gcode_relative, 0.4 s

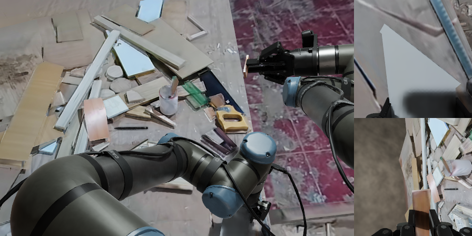R 658 -211 298, 25 92 -31, -8 -29 -95, 21. L 337 -170 45, 0 0 -100, -44 -90 0, 72. Camera -113 3 990, 64 -1 -77, -1 -100 0

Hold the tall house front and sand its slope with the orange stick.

T1 G91 G1 X0.0 Y0.0 Z0.0 A0.0 B0.0 C0.0 S0.0
T2 G91 G1 X59.1 Y19.0 Z22.4 A-2.5 B1.8 C-7.1 S32.9
